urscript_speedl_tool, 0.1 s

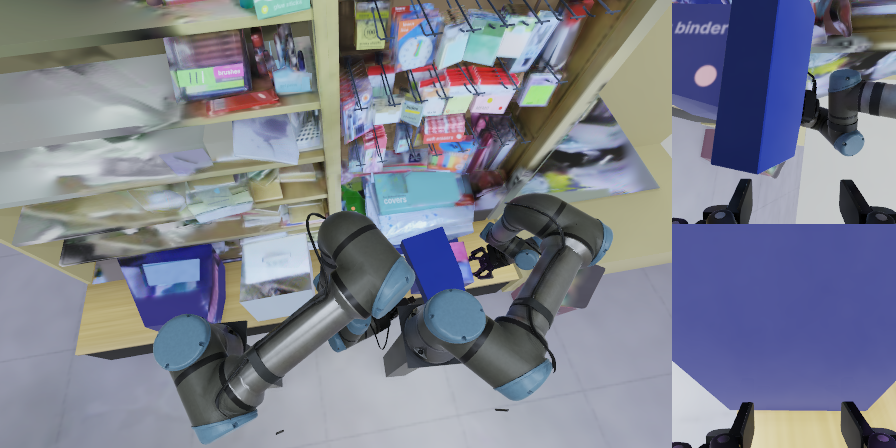R 545 1460 543, -73 68 -5, -7 -1 100, 60. L 231 1225 327, 83 29 48, 25 -96 15, 60. Camera 1804, -2 88 47, 100 2 0

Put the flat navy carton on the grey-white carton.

speedl(in_tool([0.000, 0.000, 0.000, 0.00, 0.00, 0.00]), a=5) # right
rq_move(80) # right
speedl(in_tool([0.044, -0.031, 0.096, -0.21, 0.05, 0.00]), a=5) # left
rq_move(82) # left
